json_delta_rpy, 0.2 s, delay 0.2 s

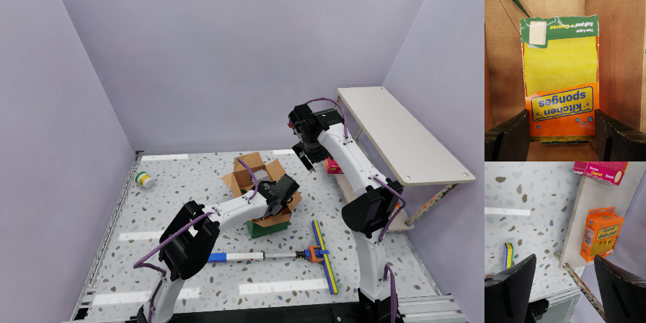R 430 -248 234, 37 -40 -84, 23 -84 50, 66. L 356 -55 80, 65 -1 -76, 26 -94 24, 64. Camera -89 68 812, 68 -4 -73, -6 -100 0

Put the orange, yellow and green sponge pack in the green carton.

{"left": {"grip": 0.89}}
